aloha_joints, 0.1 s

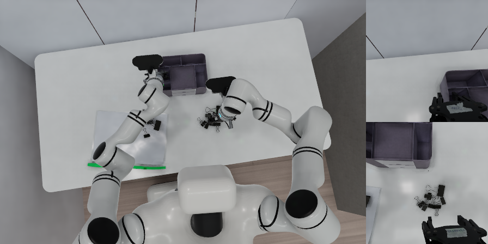R joints 51 98 -120 -92 56 99 61, 294 -140 119, 0 0 -100, 1 -100 0, 62. L joints -59 -120 -75 -54 -14 63 137, 521 81 93, 52 -2 -85, -4 -100 0, 28. Camera 119 28 1183, 17 -2 -98, -13 -99 0
[-1.026, -2.087, -1.315, -0.944, -0.237, 1.097, 2.396, 0.46, 0.891, 1.715, -2.096, -1.613, 0.985, 1.735, 1.058, 1.00]

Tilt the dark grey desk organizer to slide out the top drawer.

[-1.027, -2.089, -1.312, -0.944, -0.237, 1.093, 2.398, 0.45, 0.891, 1.715, -2.096, -1.613, 0.985, 1.735, 1.058, 1.00]
